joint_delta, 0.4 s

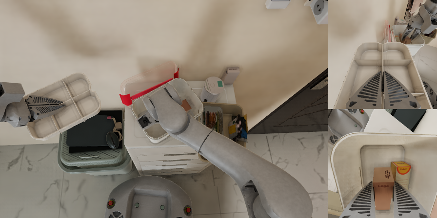R joints 1 -19 -90 -75 -26 -23 74, 496 -51 76, 27 -8 -96, 78 61 17, 51. L joints 52 72 14 -93 -35 33 -59, 446 315 201, 42 -57 -71, -81 -59 0, 3. Base. Camera 165 -34 931, 38 0 -92, 8 -100 3

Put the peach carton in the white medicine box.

R523523436512556473456495 L500500500500500500500497 B500500500
